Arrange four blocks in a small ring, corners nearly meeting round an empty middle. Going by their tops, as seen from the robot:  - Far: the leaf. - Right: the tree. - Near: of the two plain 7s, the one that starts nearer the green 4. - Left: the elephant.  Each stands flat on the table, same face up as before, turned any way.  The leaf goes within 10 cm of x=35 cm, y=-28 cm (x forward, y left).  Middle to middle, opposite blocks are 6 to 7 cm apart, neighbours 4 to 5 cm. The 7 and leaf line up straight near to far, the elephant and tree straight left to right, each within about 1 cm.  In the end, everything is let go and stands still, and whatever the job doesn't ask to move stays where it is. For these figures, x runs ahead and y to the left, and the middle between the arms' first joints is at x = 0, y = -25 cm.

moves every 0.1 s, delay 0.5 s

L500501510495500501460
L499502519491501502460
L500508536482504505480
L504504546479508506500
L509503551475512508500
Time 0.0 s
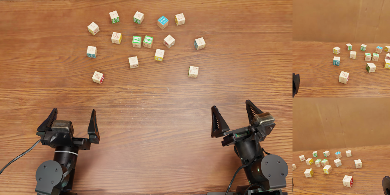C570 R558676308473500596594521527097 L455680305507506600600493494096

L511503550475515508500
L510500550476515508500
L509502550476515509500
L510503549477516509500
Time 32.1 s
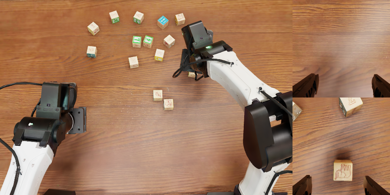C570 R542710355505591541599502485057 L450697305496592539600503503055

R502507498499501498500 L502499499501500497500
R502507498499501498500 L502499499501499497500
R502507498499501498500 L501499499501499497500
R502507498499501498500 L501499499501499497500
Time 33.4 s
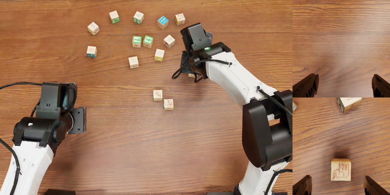C570 R543712354506591540599500484057 L450697305496592539600503503055

R509534495497501499500
R507526499
R506520501 L500498500
R506511502500500500500 L500497501
R506507502 L500497501
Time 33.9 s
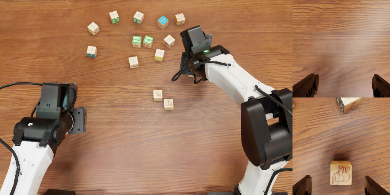C570 R543717353507591540599500484057 L450697305497592539600503503055

R503504500 L500498501
R500503500500499500500 L500498501
R500502500 L500498501
R502502500 L500498501
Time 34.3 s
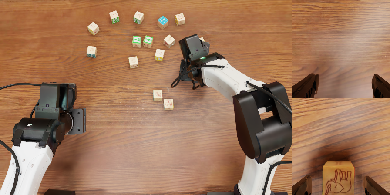C570 R543725353507592540599499484057 L450697305498592539600501503055

R503501500 L500498501
R503501500 L500498501
R503501500
R503501500
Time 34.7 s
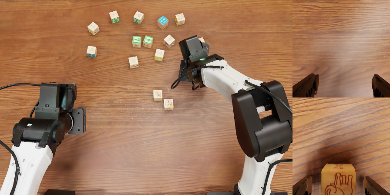C570 R543726354507591540599500484057 L450697305498592539600501503055

R503501500
R502501500
hold
R501501500500499500461
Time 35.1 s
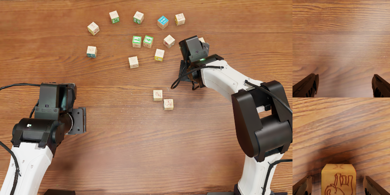C570 R543726353507591540599500484057 L450697305498592540600500504055

R501501500500499500461
R501500500500500500482
R501500500500500500489
R500500500500500500489
R500500500500500500489
R498481508504500501490
R495462515507500503490
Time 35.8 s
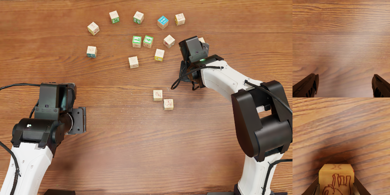C570 R543726353507591540599499485030 L450697305498592540600500504055

R496453515507500503490
R495444515508500503490
R494432512509499503490
R494425508508498503490
R485434493507496503490
R476445480506495503490
R459462466505493503490
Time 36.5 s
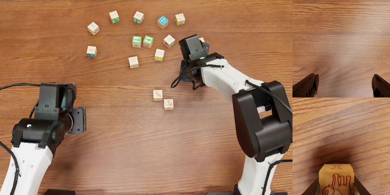C570 R543723353508592538599498485030 L450697305498592540600500504055

R448476456503492502490
R447485452502493502490
R450487454503495502490
R457486460504498503490
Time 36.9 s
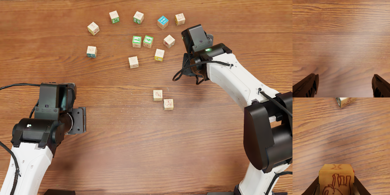C570 R542708350507592539599498488030 L450697305498592540600500504055

R462486464504500503490
R470499472503501502490
R475513478502502500490
R484517487502503501490
